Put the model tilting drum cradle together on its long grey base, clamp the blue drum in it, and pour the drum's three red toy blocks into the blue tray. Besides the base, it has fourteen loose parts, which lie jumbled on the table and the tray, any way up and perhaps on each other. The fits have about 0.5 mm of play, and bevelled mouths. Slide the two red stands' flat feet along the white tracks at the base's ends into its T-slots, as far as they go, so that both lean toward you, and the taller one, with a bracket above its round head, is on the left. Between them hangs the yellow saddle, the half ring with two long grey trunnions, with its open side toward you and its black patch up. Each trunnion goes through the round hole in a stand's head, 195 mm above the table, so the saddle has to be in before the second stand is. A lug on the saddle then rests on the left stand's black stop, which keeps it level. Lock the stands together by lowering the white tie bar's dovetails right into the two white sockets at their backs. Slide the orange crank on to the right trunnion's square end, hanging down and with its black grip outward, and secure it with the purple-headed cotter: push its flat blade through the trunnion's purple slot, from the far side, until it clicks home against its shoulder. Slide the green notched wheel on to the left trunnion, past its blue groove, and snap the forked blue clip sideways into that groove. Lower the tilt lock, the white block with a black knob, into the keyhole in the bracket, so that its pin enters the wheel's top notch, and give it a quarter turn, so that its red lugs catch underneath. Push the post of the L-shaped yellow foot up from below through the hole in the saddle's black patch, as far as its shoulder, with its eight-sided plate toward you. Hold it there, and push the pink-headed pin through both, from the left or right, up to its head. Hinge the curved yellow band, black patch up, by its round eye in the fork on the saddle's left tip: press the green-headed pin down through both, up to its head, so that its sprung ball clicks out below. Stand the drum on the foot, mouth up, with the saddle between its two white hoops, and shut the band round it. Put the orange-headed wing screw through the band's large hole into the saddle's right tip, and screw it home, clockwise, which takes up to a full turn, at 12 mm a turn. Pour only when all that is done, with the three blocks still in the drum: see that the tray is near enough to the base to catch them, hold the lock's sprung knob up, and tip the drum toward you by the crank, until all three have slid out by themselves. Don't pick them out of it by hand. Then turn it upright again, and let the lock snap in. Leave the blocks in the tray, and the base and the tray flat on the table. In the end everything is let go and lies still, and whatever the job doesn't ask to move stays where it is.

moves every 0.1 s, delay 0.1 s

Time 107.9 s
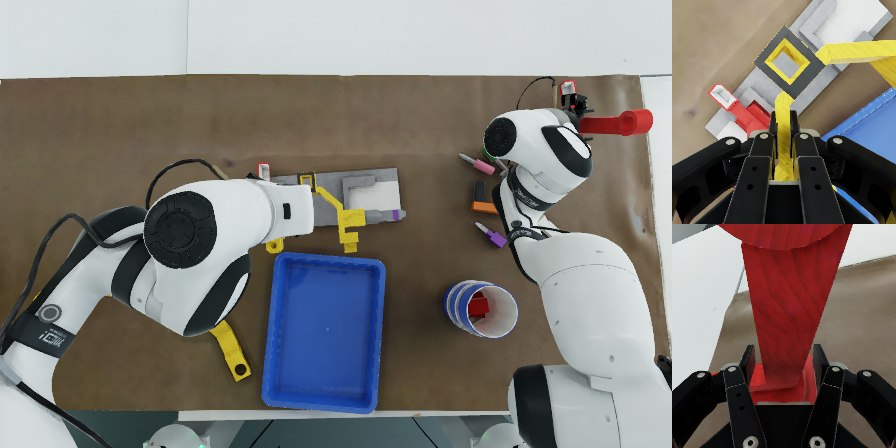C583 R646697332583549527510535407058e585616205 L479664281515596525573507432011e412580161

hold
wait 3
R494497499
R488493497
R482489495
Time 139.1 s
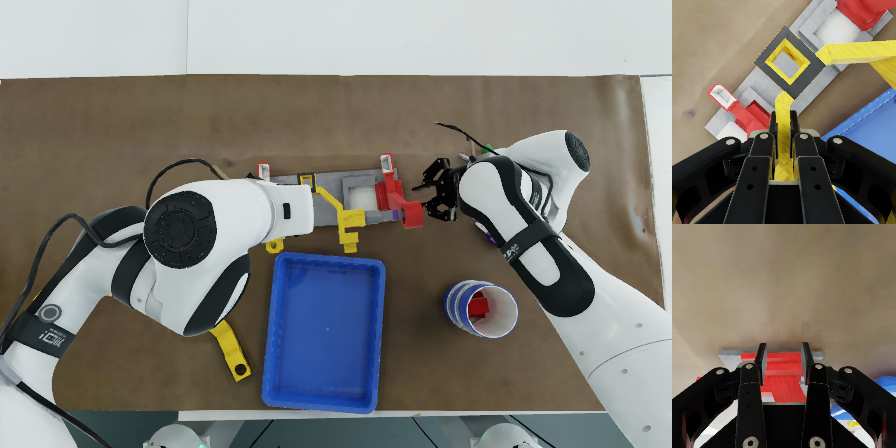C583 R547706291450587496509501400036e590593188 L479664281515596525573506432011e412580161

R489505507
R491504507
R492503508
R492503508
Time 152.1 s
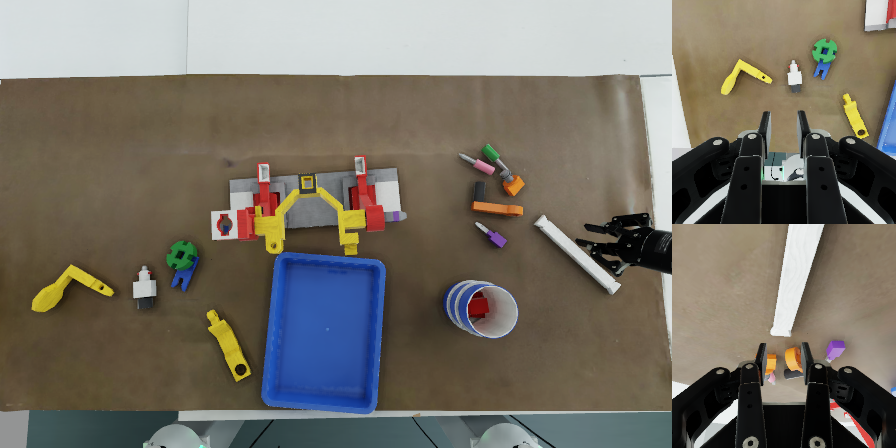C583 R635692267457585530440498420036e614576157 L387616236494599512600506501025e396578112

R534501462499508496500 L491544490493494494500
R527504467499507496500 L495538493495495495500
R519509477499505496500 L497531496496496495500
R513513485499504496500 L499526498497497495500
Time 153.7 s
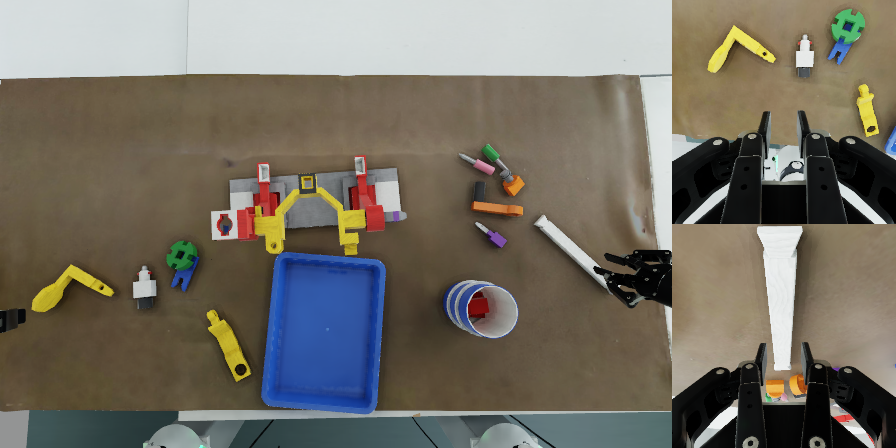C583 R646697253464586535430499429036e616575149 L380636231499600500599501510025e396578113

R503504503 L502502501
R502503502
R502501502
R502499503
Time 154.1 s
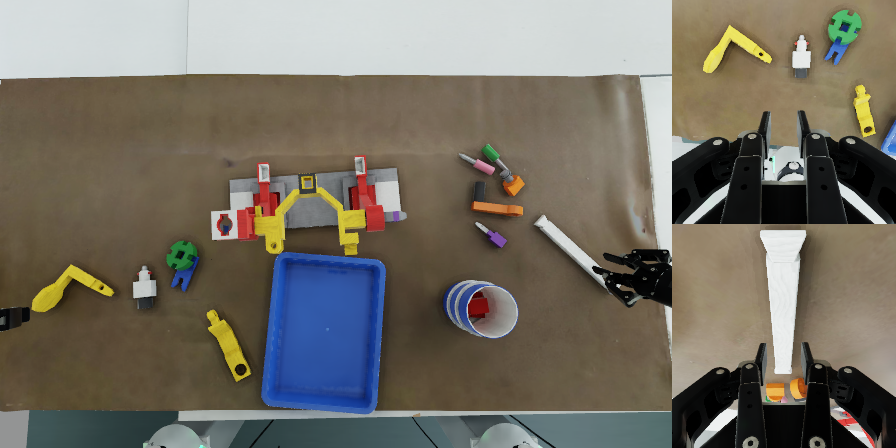C583 R646699253464587534430499428036e616575150 L381637232500600500599500510025e396578113

R502497503
R501498503
R500499501
hold
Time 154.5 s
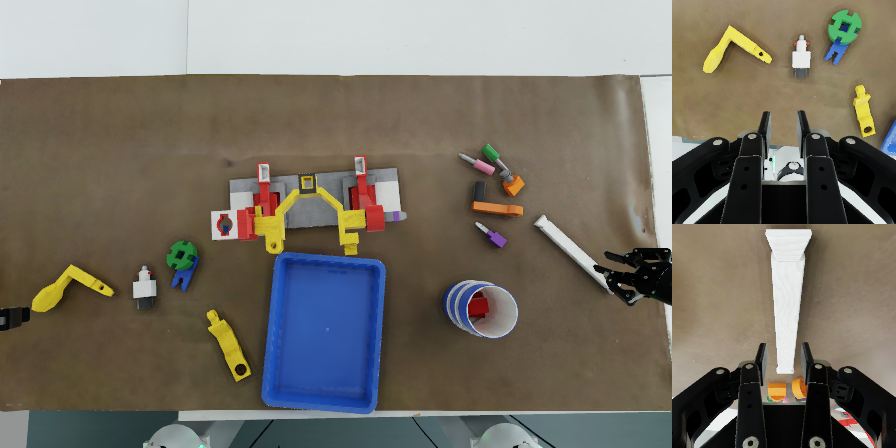C583 R647698254465587534430500428036e616575150 L381637232500600500599500510025e396578113

hold
hold
hold
R498502501500500501516
R496505502500500501516
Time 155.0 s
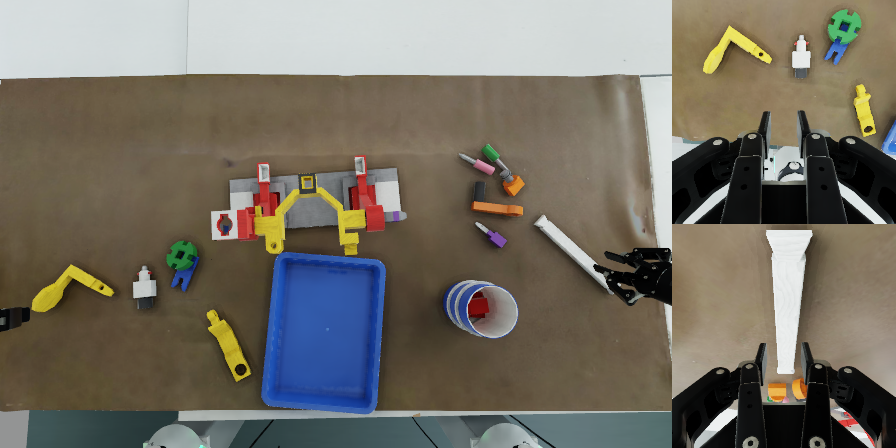C583 R647698254465587534430500429036e616575151 L381637232500600500600500510025e396578113

R495508503500500501515
R495510504
R496511504
R497512505
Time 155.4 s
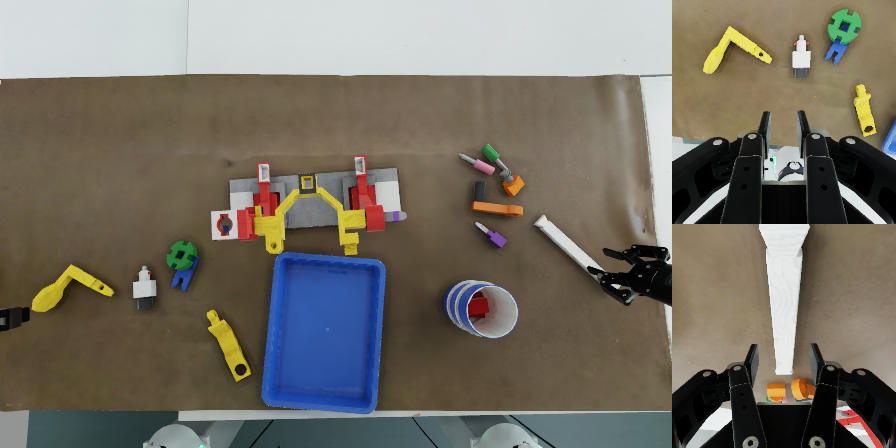C583 R645700255463586535430499429052e615575152 L381637232500600500600500509025e396578113

R498512505
R499512505
R499511505
R499511505
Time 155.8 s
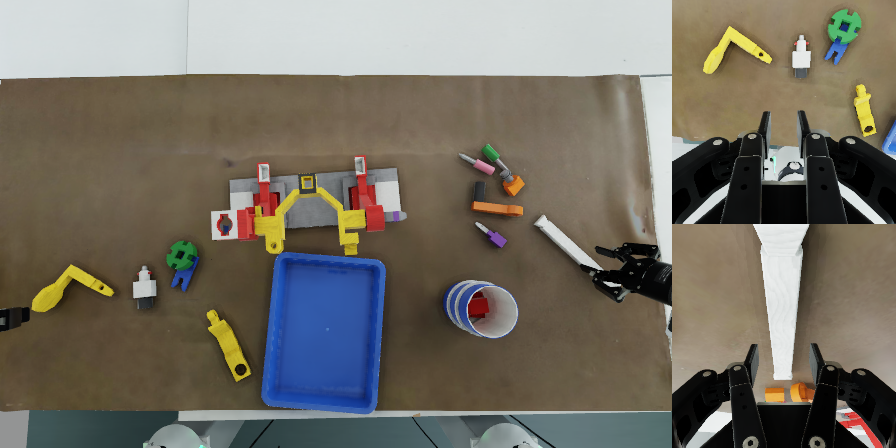C583 R643704256463586534430498429052e615576156 L381637232500600500600500509025e396578113

R499511505
R499511505
R500510505
R500509504
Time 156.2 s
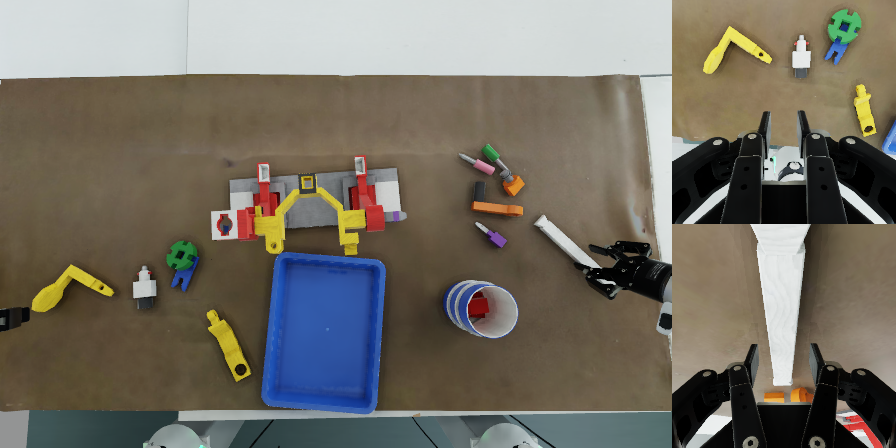C583 R642707257463586534430498429052e615577159 L381637232500600500600500509025e396578113

R501507504
R502506503
R503503502
R503502501
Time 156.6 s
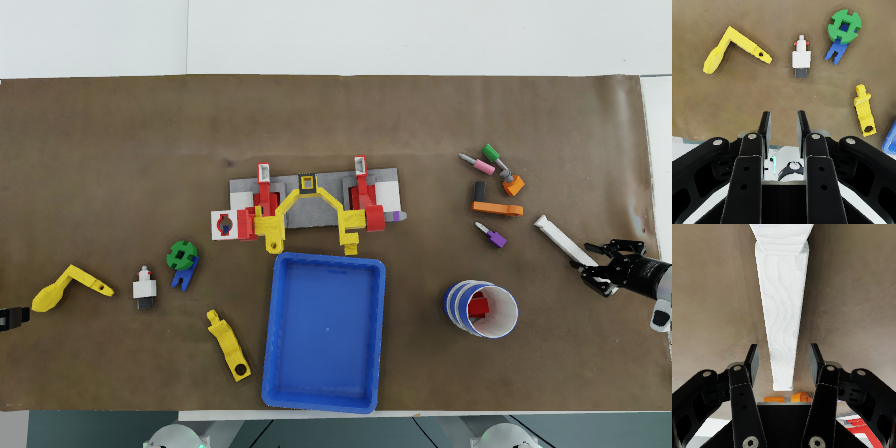C583 R641709258463586534430498428052e615577161 L381637232500600500600500509025e396578113

R503501501
R503500501
R503500501
hold
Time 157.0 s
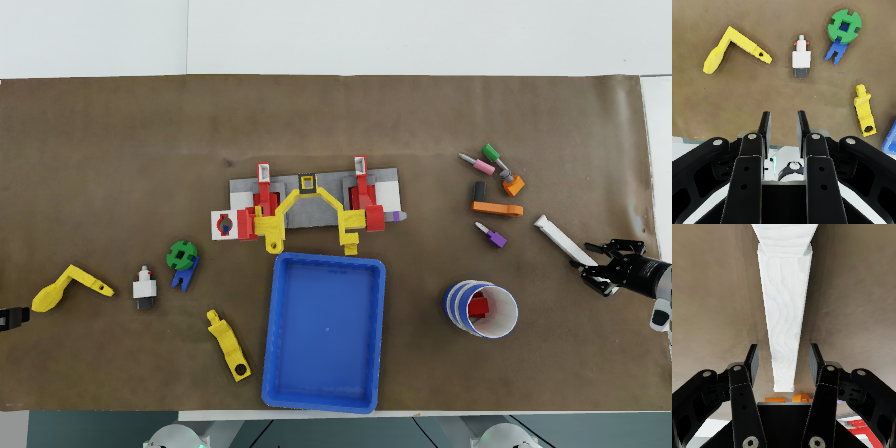C583 R642709258463586534430498429052e614578161 L381637232500600500600500509025e396578113

hold
hold
hold
R499500499500499500460
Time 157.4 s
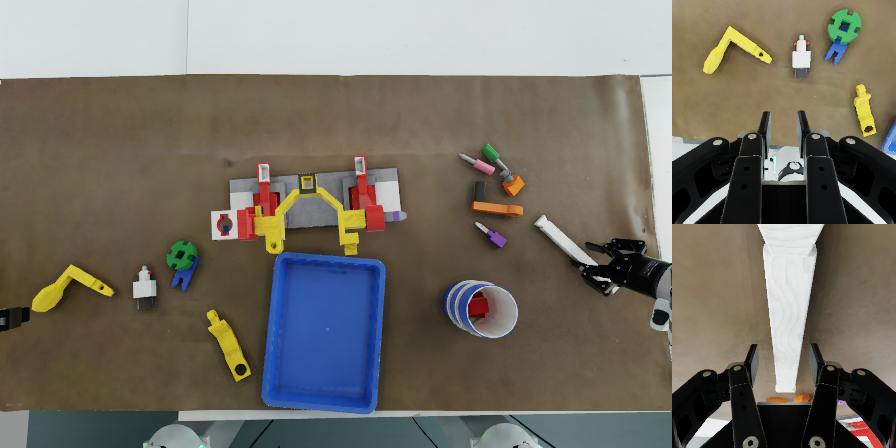C583 R642709259464587534430499429052e614578161 L381637232500600500600500509025e396578113

R499500499500499500460
R499500499500500500460
R500500499500500500466
R500500499500500500474
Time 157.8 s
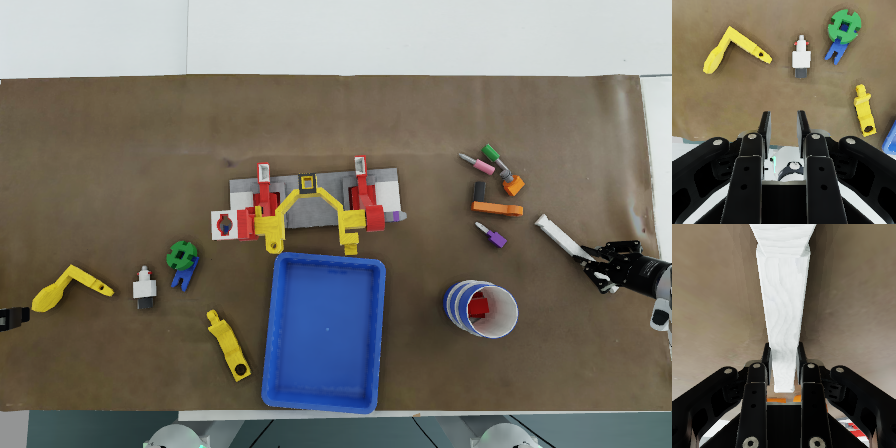C583 R642709259464587534430500428026e614578161 L381637232500600500600500509025e396578113

R500500499500500500474
R500500499500500500474
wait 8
R500495499
R500489499
R500482498
R500475498
R499463497
R498453495
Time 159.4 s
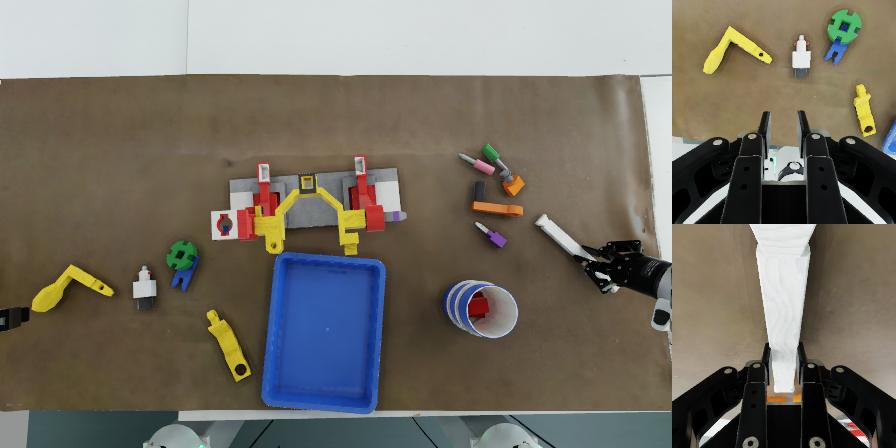C583 R642708259464587534431500428026e614577160 L381637232500600500600500509025e396578113

R494446497499500500490
R489444498499498501490
R482451509499496501490
R478459520499494500490
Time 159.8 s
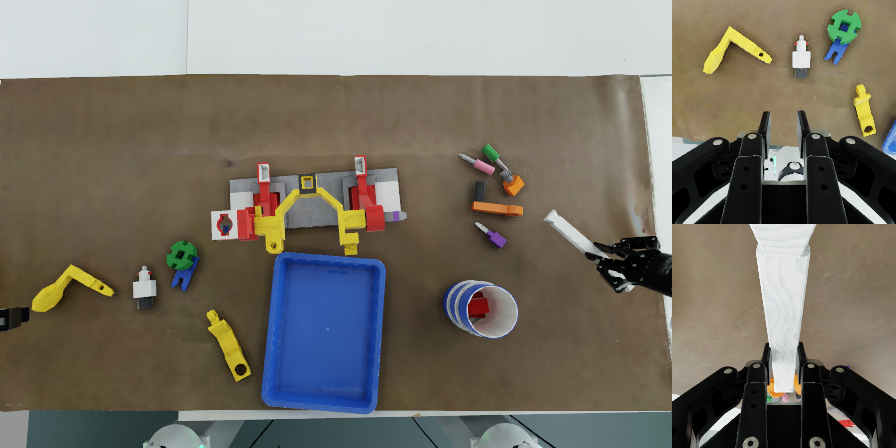C583 R641696260465587535432502427026e614575153 L381637232500600500600500509025e396578113

R470469535498492498490
R463476547497489496490
R454482556496488496490
R450489562495487495490
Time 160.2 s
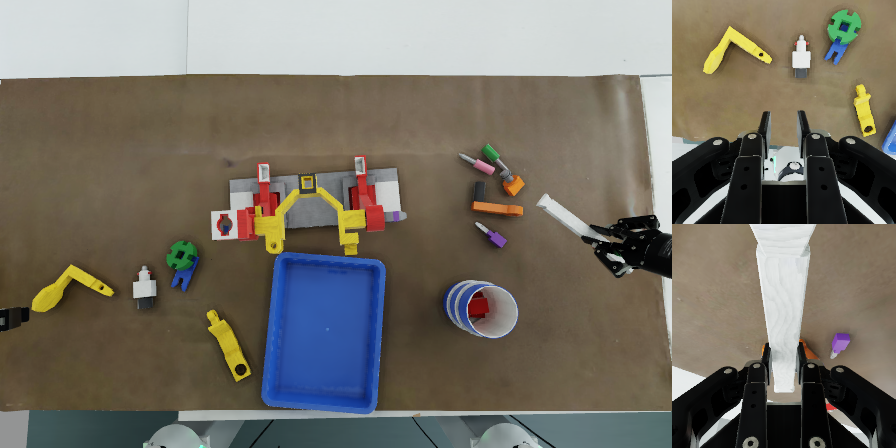C583 R631686270463586534439505421026e613575152 L381637232500600500600500509025e396578113

R446495562494486495490
R444498561494486495490
R441499556494487496490
R439498552495487496490
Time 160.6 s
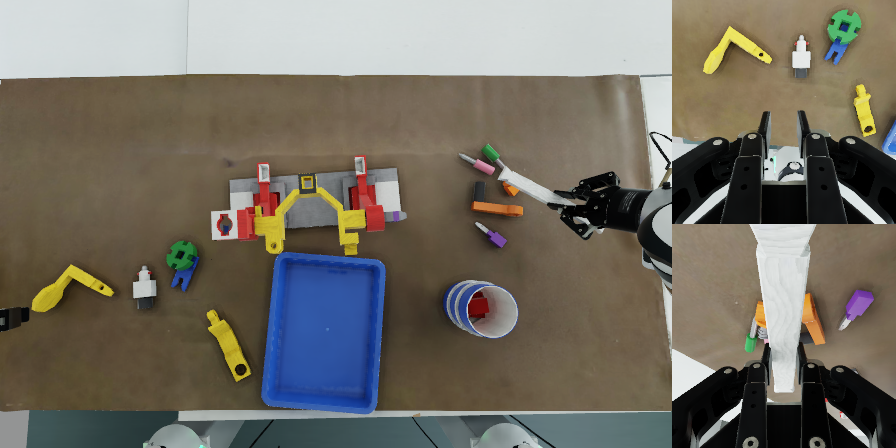C583 R611683288461588528452506413026e609578164 L381637232500600500600500509025e396578113

R435498547495487496490
R432498543496487496490
R430499538496488497490
R428500534496488497490
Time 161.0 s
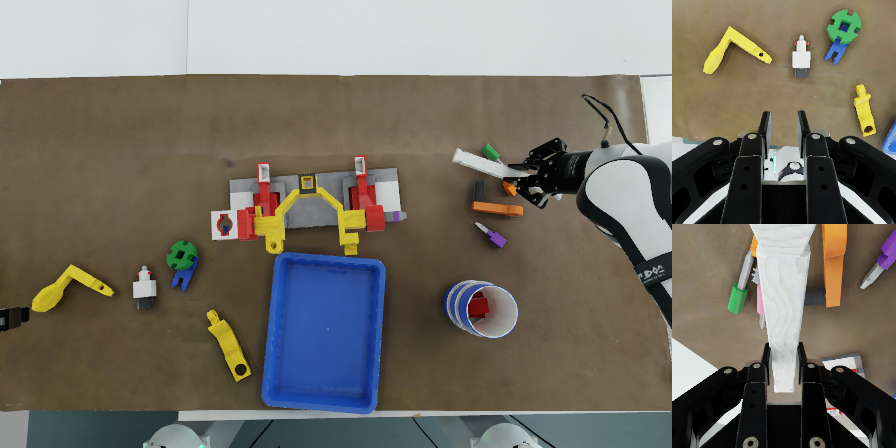C583 R588683301458588522465506406026e603583176 L381637232500600500600500509025e396578113

R427501529496488497490
R426502526496488497490
R424502522496489498490
R423503519496489498490
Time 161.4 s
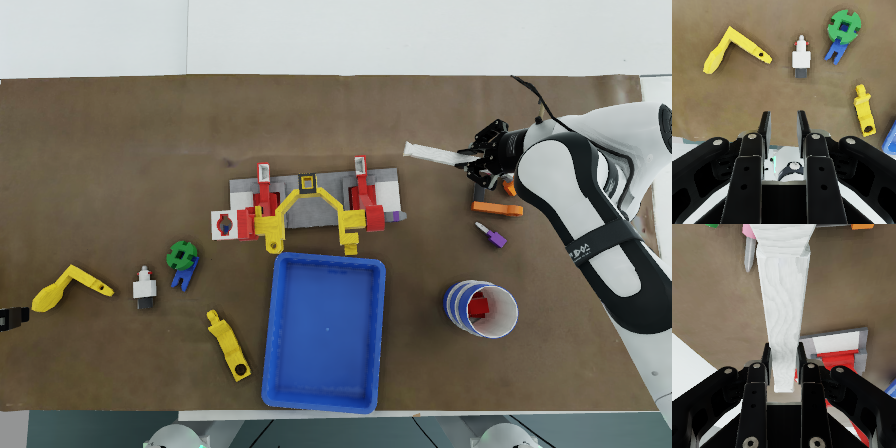C583 R563684308455588515479506402026e597589184 L381637232500600500600500509025e396578113

R424503515496490498490
R425503512496490498490
R427504508496490498490
R428504505496490498490
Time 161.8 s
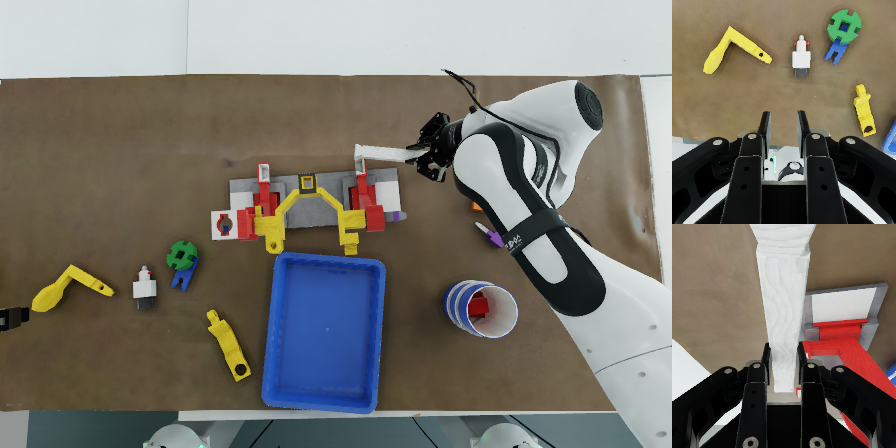C583 R537686310451587508491504400026e590597191 L381637232500600500600500509025e396578113

R434503502497491498490
R438503501497492498490
R448502500497494498490
R455502499497495497490
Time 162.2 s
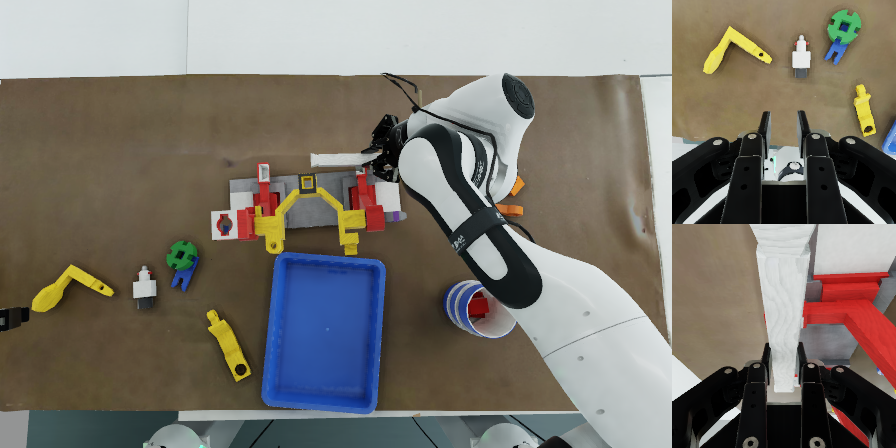C583 R514688308449586501502502400026e583604196 L381637232500600500600500509025e396578113

R466502500498497497490
R472502501498498497490
R480502502498499496490
R484502502498500496490
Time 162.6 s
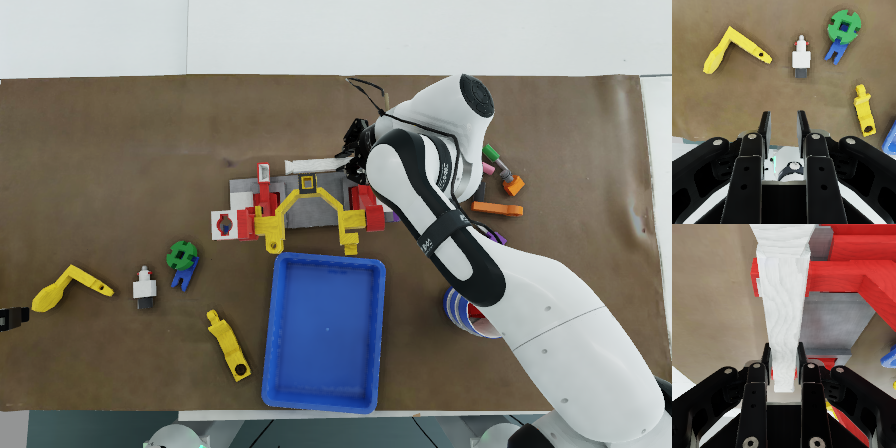C583 R502690306447585497507501400026e579609199 L381637232500600500600500509025e396578113

R489500503498501496490
R493500503498501496490
R495499503499501496490
R496498503499501496490
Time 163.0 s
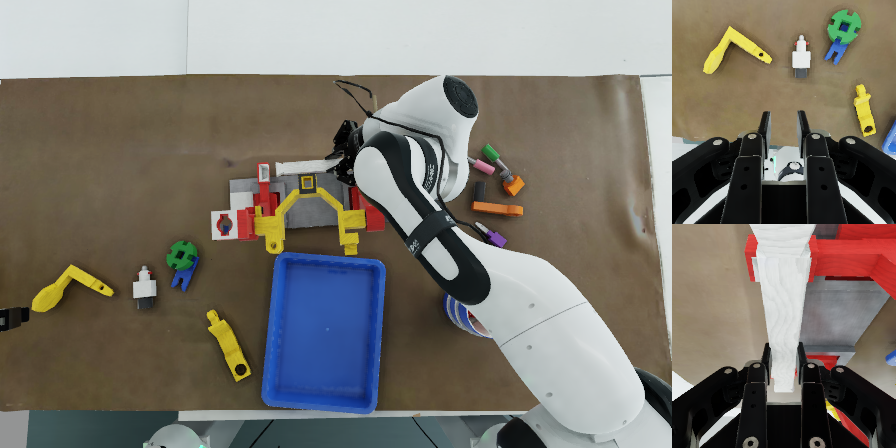C583 R497691306447585496508501400026e577612200 L381637232500600500600500509025e396578113

R498497503499501495490
R500497503499501495490
R501497503499501495490
R503497503498501496490
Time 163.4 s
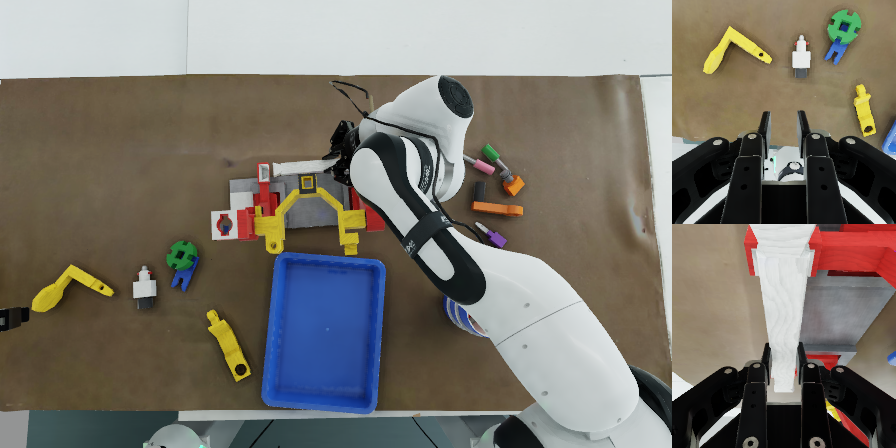C583 R496692306447585496509501400026e577613200 L381637232500600500600500509025e396578113

R503497503498502496490
R503497502498502496490
R503497503499501496490
R502498502
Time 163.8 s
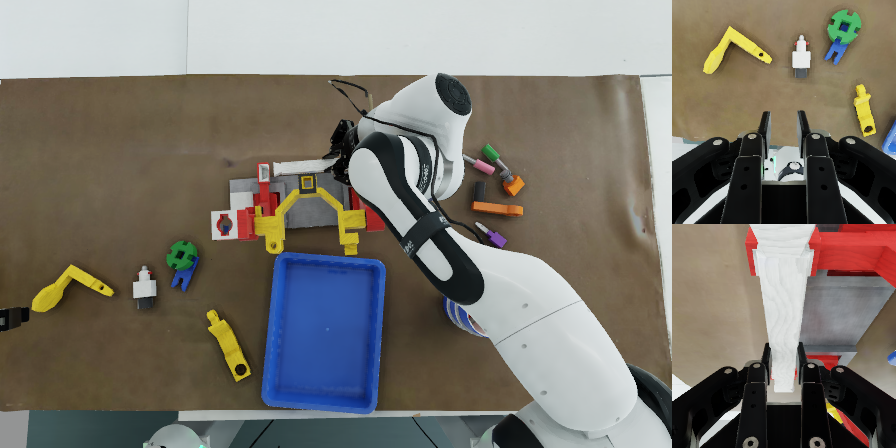C583 R496691306449586496508500400026e576613200 L381637232500600500600500509025e396578113

hold
hold
hold
hold
